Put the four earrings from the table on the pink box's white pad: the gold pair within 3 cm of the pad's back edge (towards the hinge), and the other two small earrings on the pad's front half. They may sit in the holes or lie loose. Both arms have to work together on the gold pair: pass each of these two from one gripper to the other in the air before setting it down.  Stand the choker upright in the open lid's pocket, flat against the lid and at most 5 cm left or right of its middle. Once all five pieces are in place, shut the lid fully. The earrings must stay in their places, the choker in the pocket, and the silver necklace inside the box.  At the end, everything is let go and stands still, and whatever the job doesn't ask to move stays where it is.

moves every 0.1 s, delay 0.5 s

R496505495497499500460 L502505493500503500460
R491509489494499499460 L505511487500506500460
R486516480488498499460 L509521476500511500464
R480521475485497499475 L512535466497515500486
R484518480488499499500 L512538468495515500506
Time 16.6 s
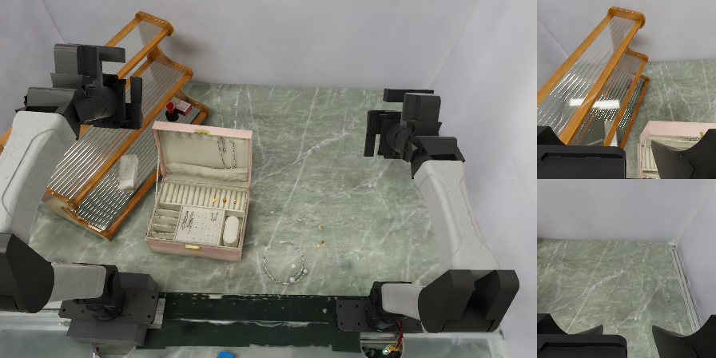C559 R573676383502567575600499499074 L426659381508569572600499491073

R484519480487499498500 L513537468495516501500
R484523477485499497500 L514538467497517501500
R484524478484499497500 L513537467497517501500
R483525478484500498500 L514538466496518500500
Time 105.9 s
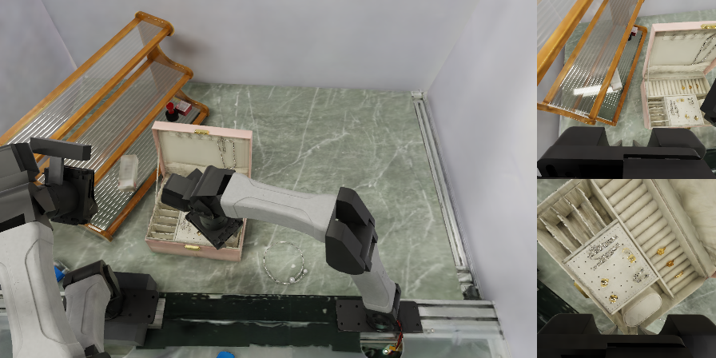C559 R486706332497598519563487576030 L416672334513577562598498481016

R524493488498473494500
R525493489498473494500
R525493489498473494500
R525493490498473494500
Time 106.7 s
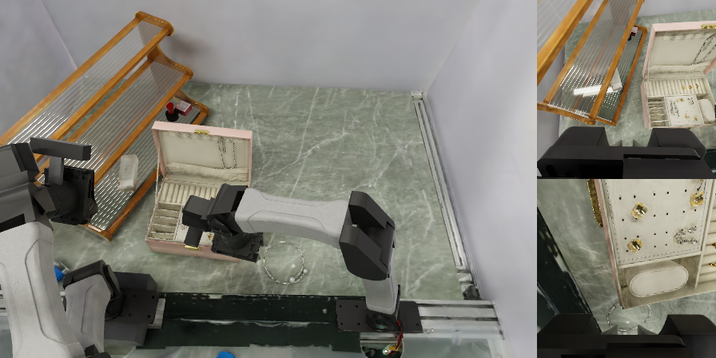C559 R504711327511599513517486598030 L416672334513577562598498481016

R523496493499474494500
R520495495500476495500
R514494497501481497500
R511493499501483498500
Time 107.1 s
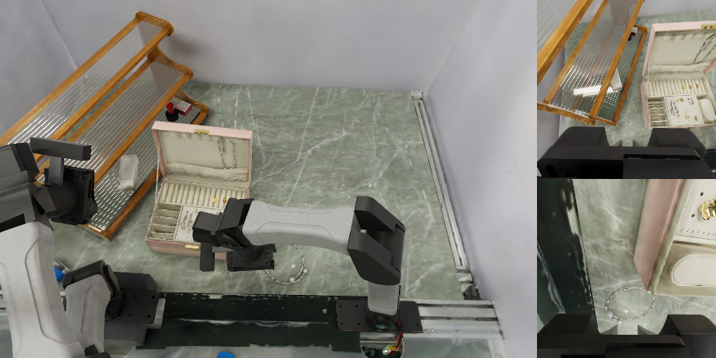C559 R513713323519598511487492599030 L416672334513577562598498481016

R509493500501485499500
R507493500502487500500
R506493500502488500500
R504492500502490501500
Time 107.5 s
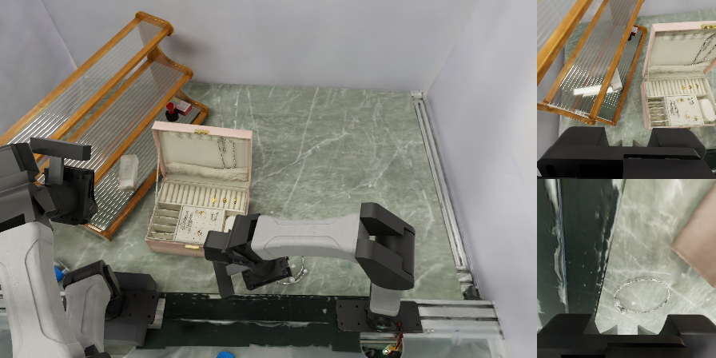C559 R520715320525596511468498595030 L416672334513577562598498481016

R504492500502490501500
R504493500502490501500
R503493500502491502500
R500492501503494502500
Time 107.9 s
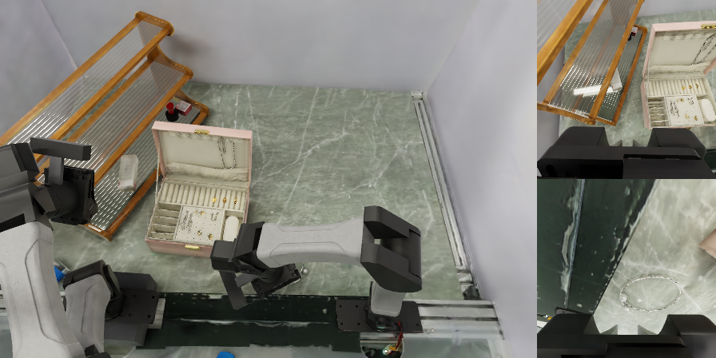C559 R524716319528595512457502590030 L416672334513577562598498481016

R497492502503496504500
R496492502503497504500
R496492502503497504500
R497491502503497504500
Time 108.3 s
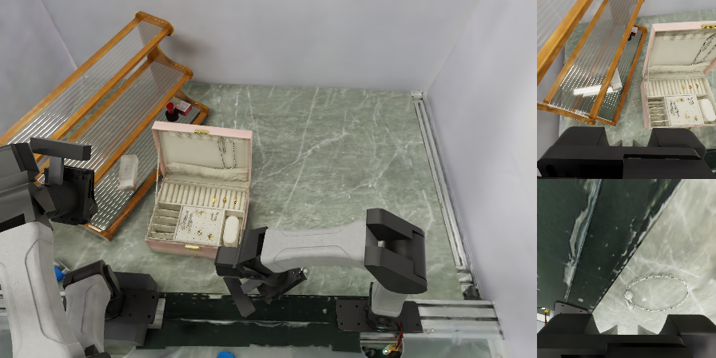C559 R527716318530594513450505586030 L416672334513577562598498481016

R497493501503498503500
R498496501
hold
hold
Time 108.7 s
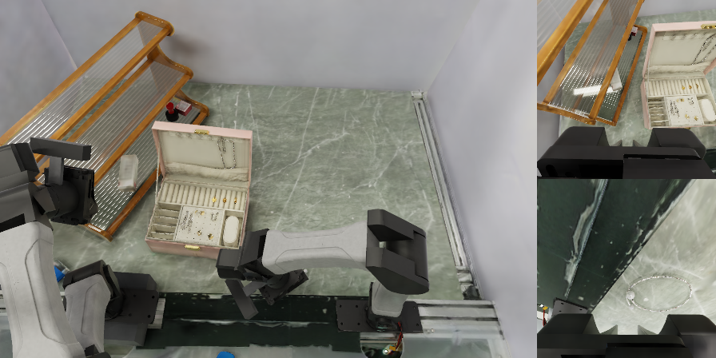C559 R527716318530595514449504586030 L416672334513577562598498481016

hold
hold
R497505498
R495510497
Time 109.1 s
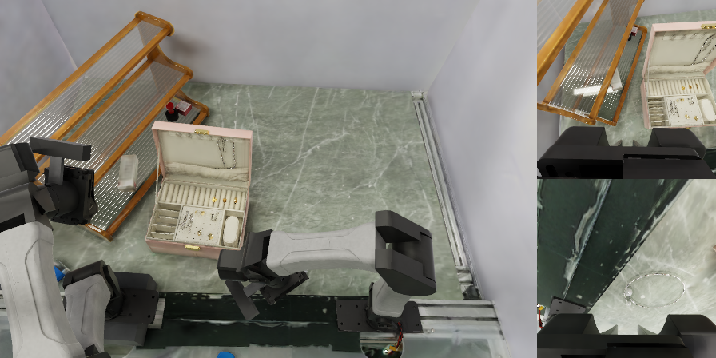C559 R526714319527595516447501585030 L416672334513577562598498481016

R494515496500499500500
R497518495
R499521494499500496500
R500522495499501495500
R499521495499501496500
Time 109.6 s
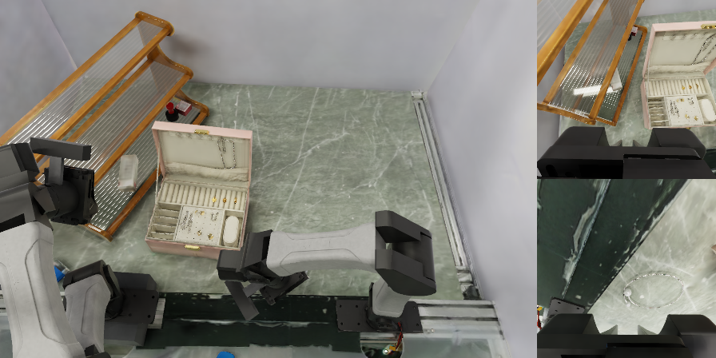C559 R525715319525595517446499584030 L416672334513577562598498481016

R500520494499501496500
R501517495499501496500
R504515496499502496500
R506514498499502497500
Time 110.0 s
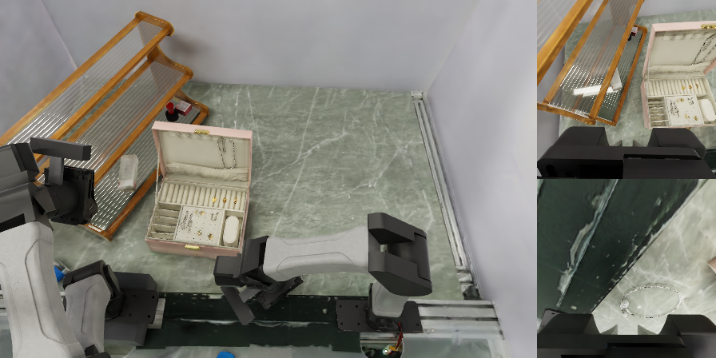C559 R522719318523596518444498583030 L416672334513577562598498481016

R507514498499502497500
R507513499499502497500
R506512499499502496500
R506511499499502496500
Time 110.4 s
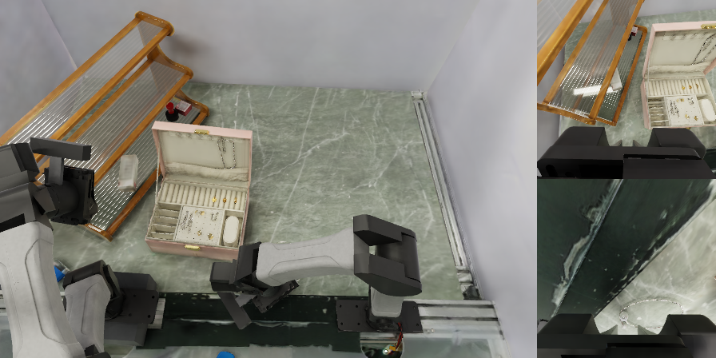C559 R521723317524595518443498582030 L416672334513577562598498481016

R506511499499502496500
R506510499499502497500
R506509499499502497500
R506508500499502497500
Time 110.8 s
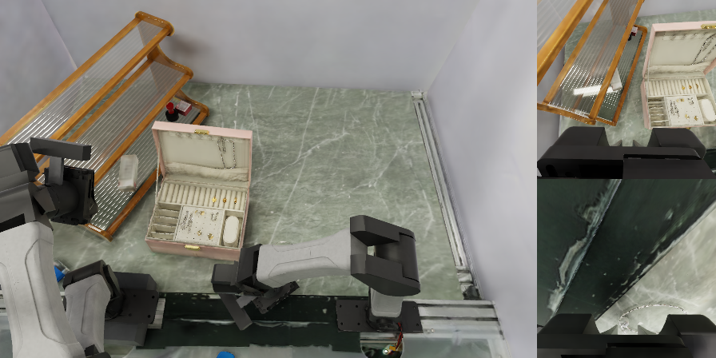C559 R521725317523596518443498582030 L416672334513577562598498481016

R505507499499502497500
R505506500499502497500
R504505499499502497500
R503504499
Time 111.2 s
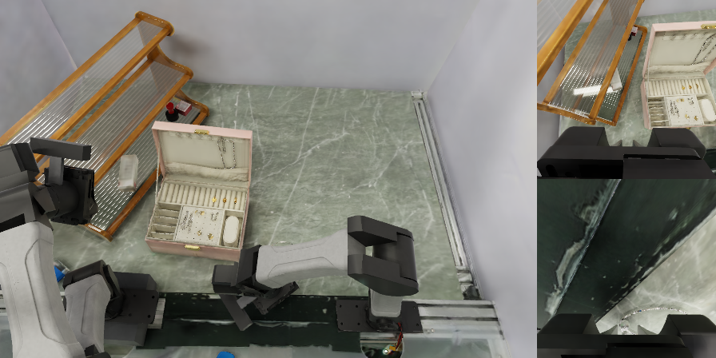C559 R522726317523595518443498582030 L416672334513577562598498481016

R502502499
hold
hold
hold
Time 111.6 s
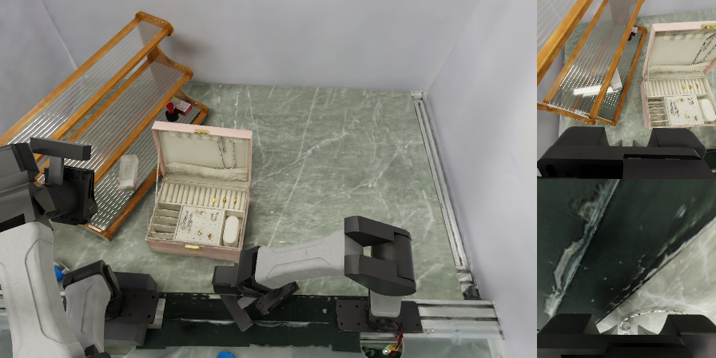C559 R522728317525595518443499582030 L416672334513577562598498481016

R500501500
R500502500
R500502500
hold
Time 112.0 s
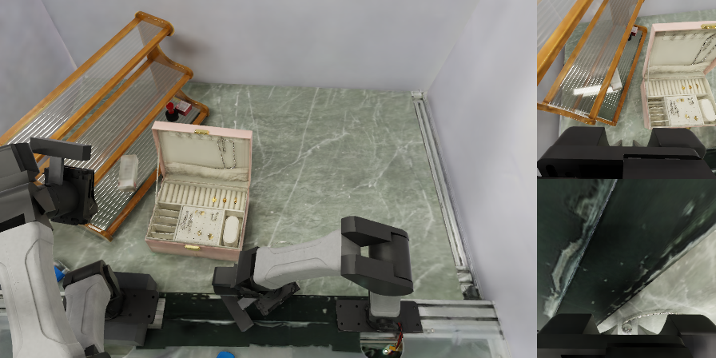C559 R523728316526595518444500583030 L416672334513577562598498481016

R500501500500500500495
R500501500500500500495
R500500500500500500495
R500500500500500500495
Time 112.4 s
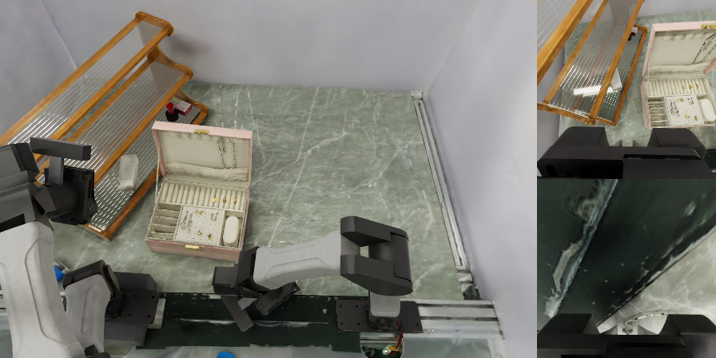C559 R523728316527595517444501583030 L416672334513577562598498481016

R500500500500500500495
R500500500500500500495
R500500500500500500495
R500500500500500500495
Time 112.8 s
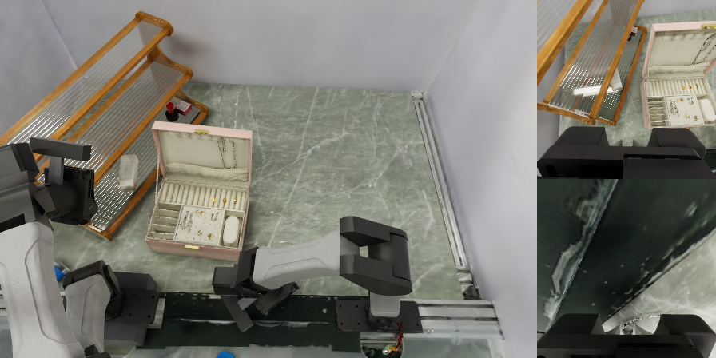C559 R523729316527595517444501583023 L416672334513577562598498481016

R500500501500500500495
R500500500500500500495
R500500500500500500495
R500500500500500500507
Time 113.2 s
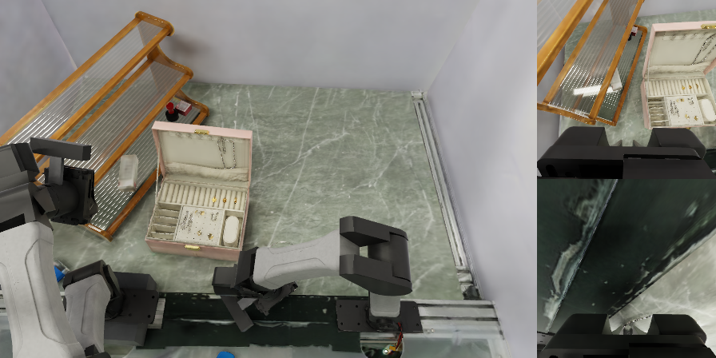C559 R523729316527595517444501583013 L416672334513577562598498481016

hold
hold
hold
hold
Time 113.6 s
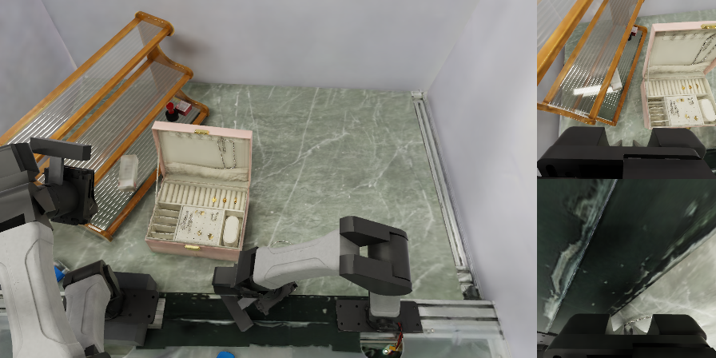C559 R523729316527595517444501583011 L416672334513577562598498481016

hold
R500489500
R500479500
R496466501501502505500
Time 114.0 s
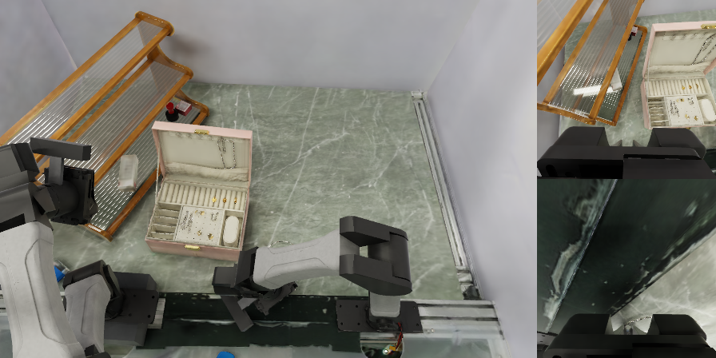C559 R523729316527595517444501583012 L416672334513577562598498481016

R486457503503504512500
R479459505504509521500
R478466506506512524500
R482473507506514523500
R483476507507515523500
R485477508507515524500
R487477508508516523500
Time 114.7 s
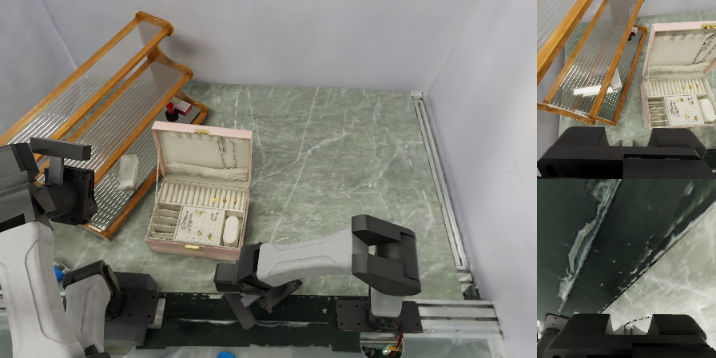C559 R524720316525595517447498585012 L416673334513577562598498481016

R495483506506511515500
R500489505504507507500
R502494504503504503500
R502494504503502502500
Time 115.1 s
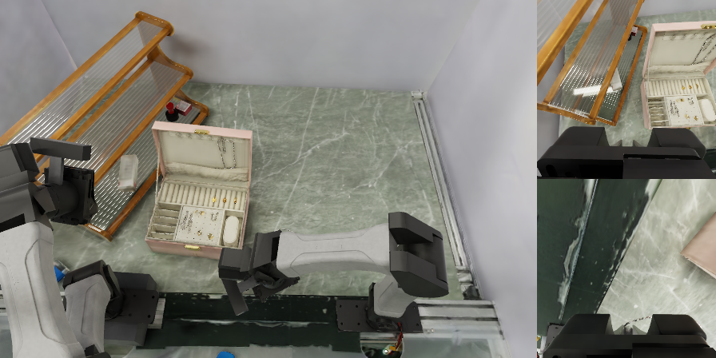C559 R519714318505598519462484591012 L416673334513577562598498481016

R501494503503501502500
R501494504503501502500
R501494503503500502500
R500496502
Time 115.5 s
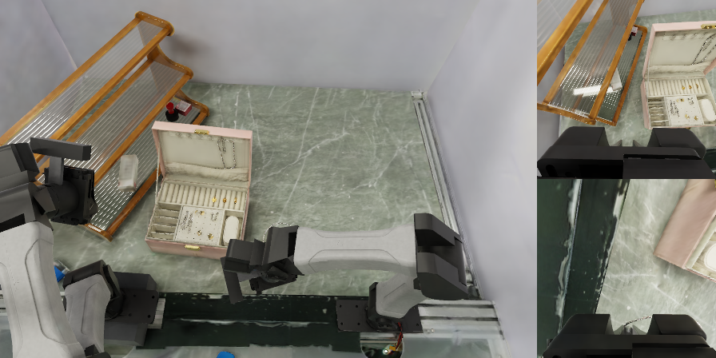C559 R517711319496597522473478594012 L416673334513577562598498481016

R500498501
hold
hold
hold
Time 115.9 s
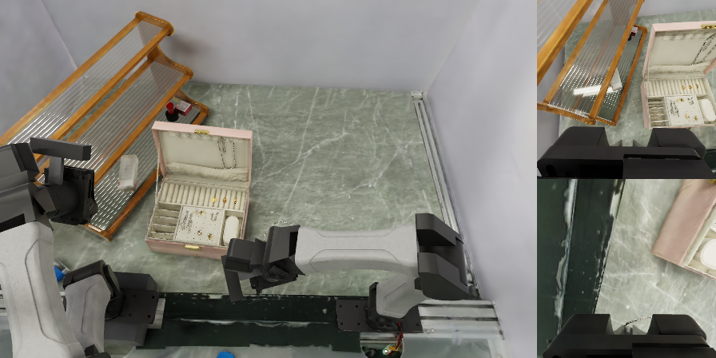C559 R517710319495597524474475593012 L416673334513577562598498481016

R497496501501505507500
R494492503502509513500
R492487505503513518500
R492486506503515519500
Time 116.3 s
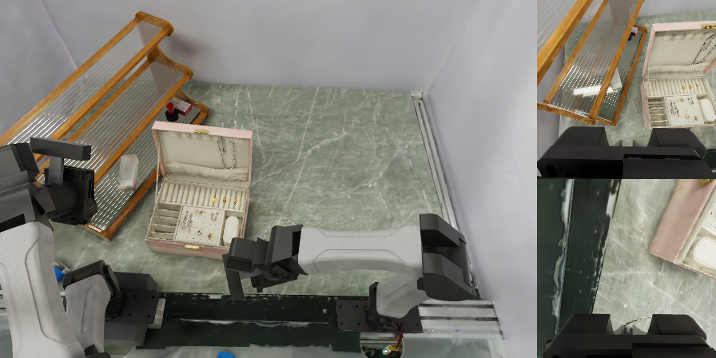C559 R517710320495597525474474593012 L416673334513577562598498481016

R493487507503516518500
R494488507502516518500
R494489507502516518500
R494489507501516518500
R493489507500516518500
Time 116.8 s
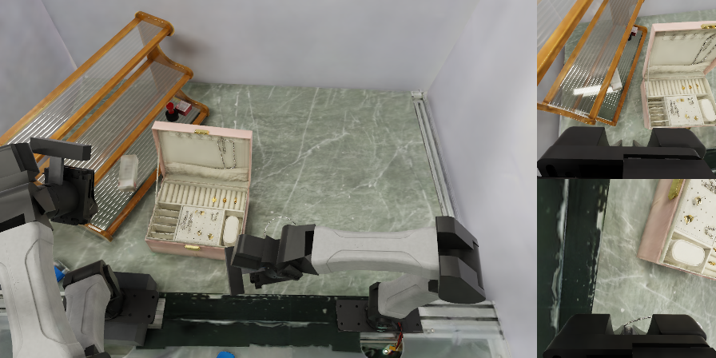C559 R514705321478593531492467594012 L416673334513577562598498481016

R493489508500516518500
R493489508499516519500
R493489508499516519500
R493490508498516519500
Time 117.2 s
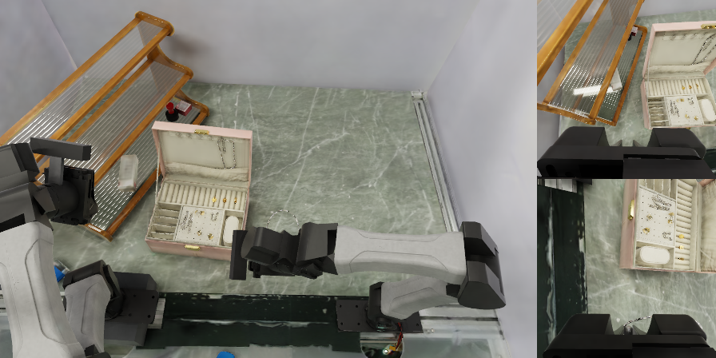C559 R511702323465586537511464593012 L416673334513577562598498481016

R493490508497515519500
R493491509497515519500
R493490508497515519500
R492491508496514519500
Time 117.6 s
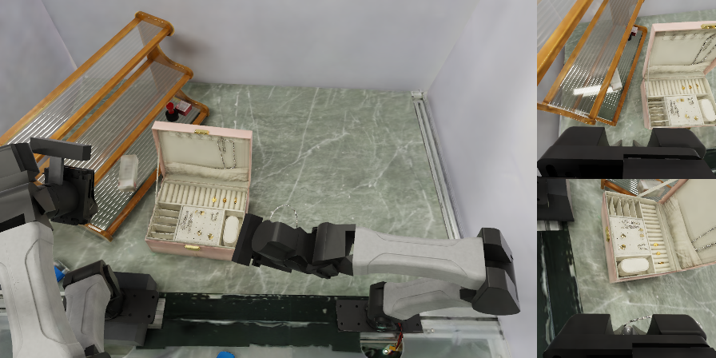C559 R508697326452576544533469589012 L416673334513577562598498481016

R492491509496514519500
R492491510495514519500
R492491509495514519500
R492492509495514520500
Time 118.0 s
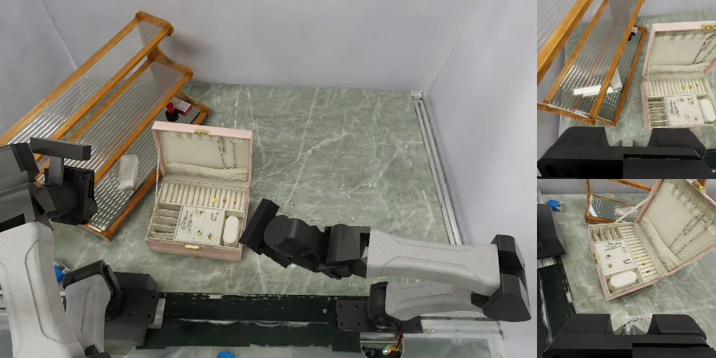C559 R505693328443564551552480583012 L416673334513577562598498481016

R492492509495513520500
R492492511494513520500
R492492511494512520500
R491492511493512520500
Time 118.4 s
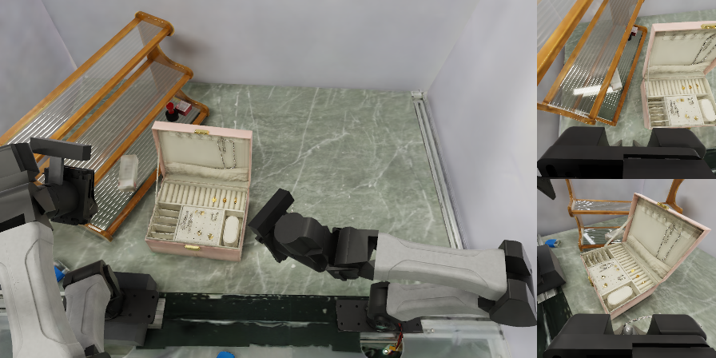C559 R501688331437551558566496575012 L416673334513577562598498481016

R491493511493512520500
R490493512493511520500
R490495512493511520500
R489498512493511519500
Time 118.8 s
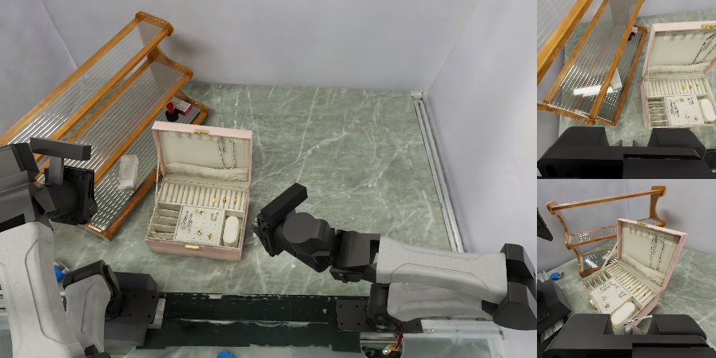C559 R497684334433537565573516566012 L416673334513577562598498481016

R488500513492511518500
R488501514492510518500
R488500514492510519500
R487500515492510519500
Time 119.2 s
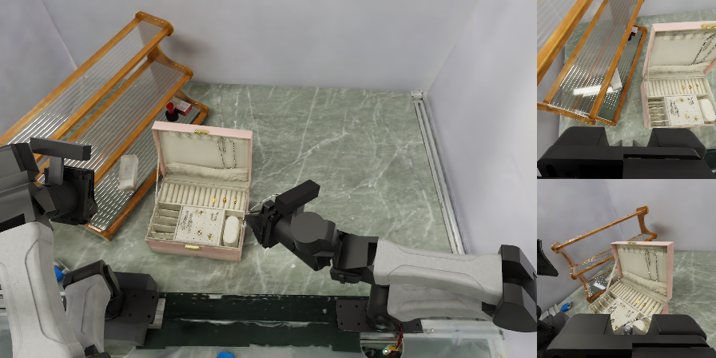C559 R493678338433520572572541556012 L416673334513577562598498481016

R487500515492510519500
R486501516492510519500
R486501517492510519500
R485501518491509519500
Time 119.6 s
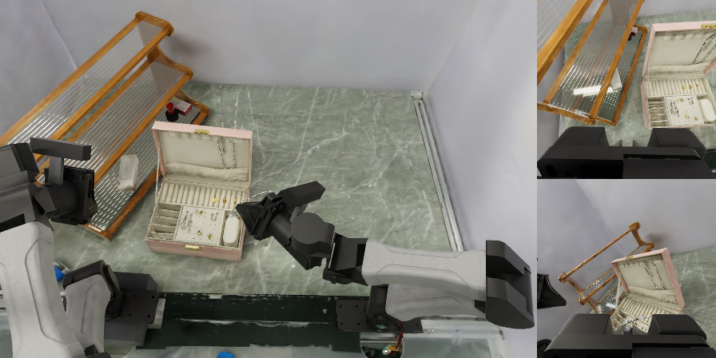C559 R489674342437509577566558548012 L416673334513577562598498481016

R484499518492509520500
R482493520492509521500
R479489521493510522500
R477483523494510524500
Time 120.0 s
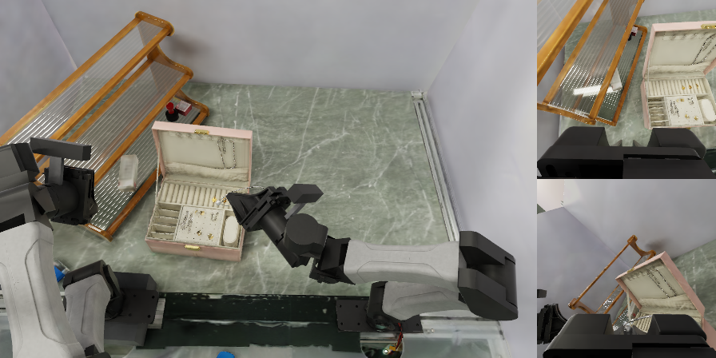C559 R484671346443498582553576538012 L416673334513577562598498481016

R476481524494510525500
R475484525494511524500
R474484527493511524500
R476486528494511521500
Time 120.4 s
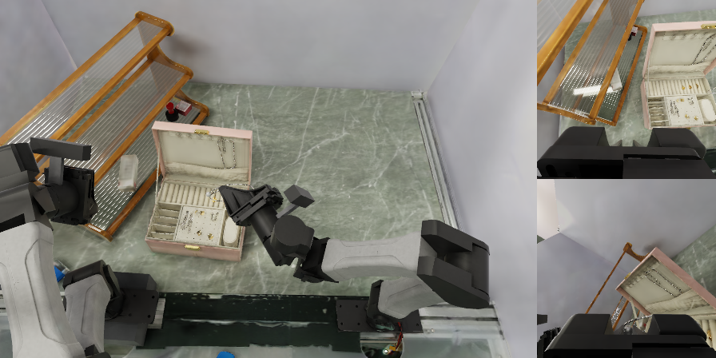C559 R479672351452493587539588528012 L416673334513577562598498481016

R480487527495509518500
R484489524497507515500
R487491520498506512500
R489494516498504509500
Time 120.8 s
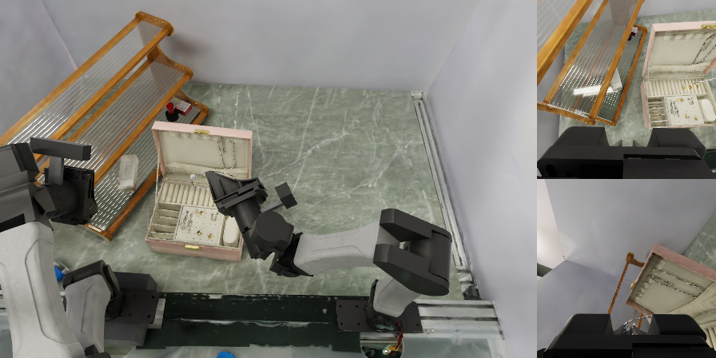C559 R471668358464487592519596520012 L416673334513577562598498481016

R490495514499503506500
R491495513499502504500
R491497514
R491498513
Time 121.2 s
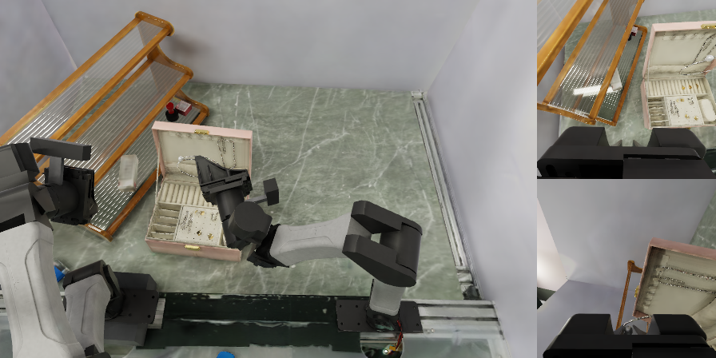C559 R467665365474486596504599515012 L416673334513577562598498481016

R490498513
R489499512
R489499509
R489499506
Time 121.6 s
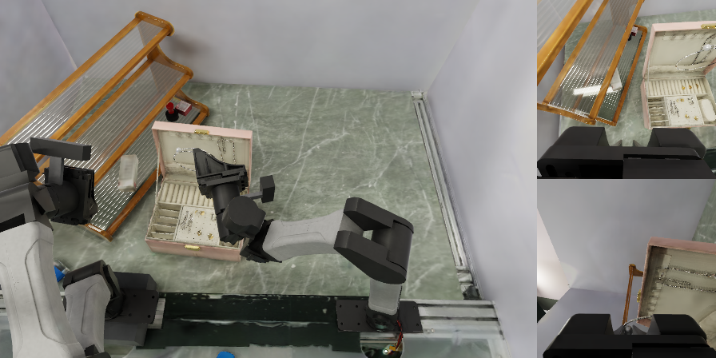C559 R466663368477486596501599514012 L416673334513577562598498481016

R489499504
R489499503
R489500503
R489500503
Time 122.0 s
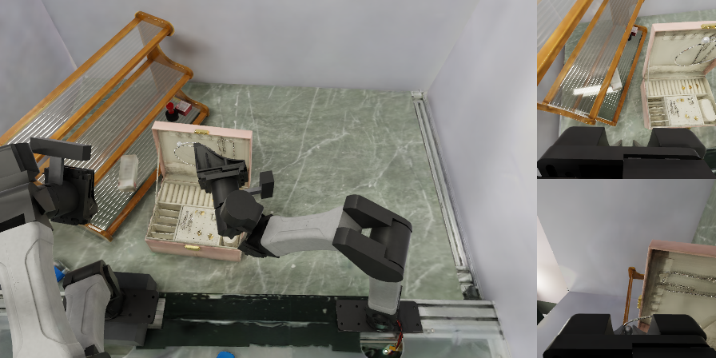C559 R466663371479487597500599514012 L416673334513577562598498481016

R491500502
R495500501
R497499501
R499499500
hold
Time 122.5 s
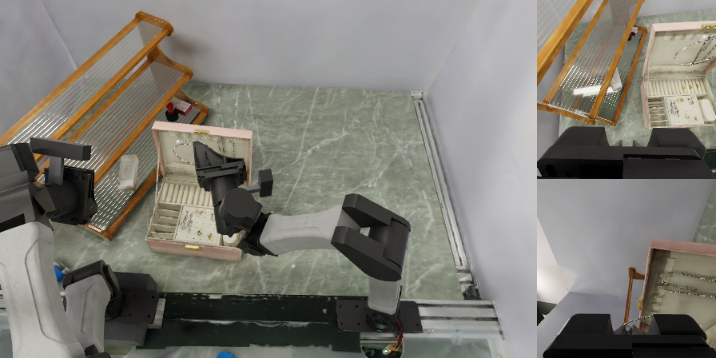C559 R465663371479486597500599514012 L416673334513577562598498481016

hold
hold
R502506504502500501500
R504511508505500502500
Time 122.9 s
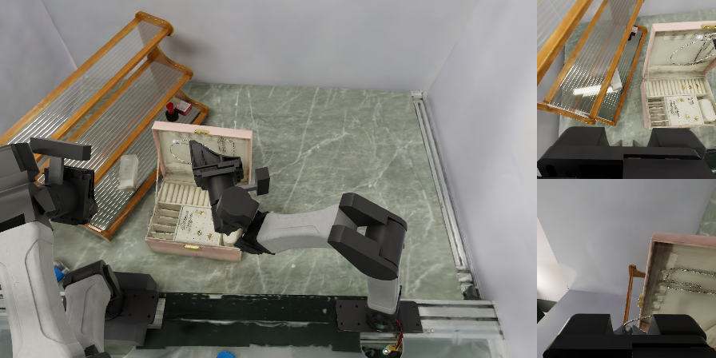C559 R463663371477486596500599514012 L416673334513577562598498481016

R505517512506499501500
R506525513507499497500
R505530509504499495500
R503535505501499493500
R502534501497499494500
R503533500494499495500
